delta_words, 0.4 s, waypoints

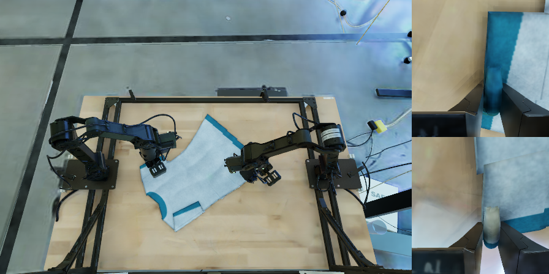R 256 1028 340, 37 90 23, -56 2 83, 12. L -227 1033 350, -11 99 -5, 53 1 -85, 12. Camera 1049, 1 91 41, 100 -1 0

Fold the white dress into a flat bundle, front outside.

R left 5 up 1 away 21 ccw 4 close 12 L left 3 up 1 near 12 ccw 4 close 12
